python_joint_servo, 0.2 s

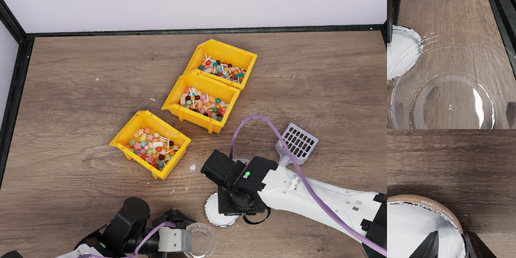R joints 52 104 65 -48 0 52, 199 -50 19, 2 3 -100, -1 -100 -3, 22. L joints -40 79 7 32 44 29, 116 60 25, -3 -88 -48, -100 2 3, 82. Camera 32 59 849, 41 -1 -91, -3 -100 0
right.servo_j([0.907, 1.818, 1.143, -0.839, -0.001, 0.908])
right.gripper.move(0.022)
left.servo_j([-0.701, 1.388, 0.114, 0.565, 0.768, 0.502])
left.gripper.move(0.082)

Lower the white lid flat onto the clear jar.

right.servo_j([0.906, 1.832, 1.113, -0.826, -0.006, 0.907])
right.gripper.move(0.020)
left.gripper.move(0.077)
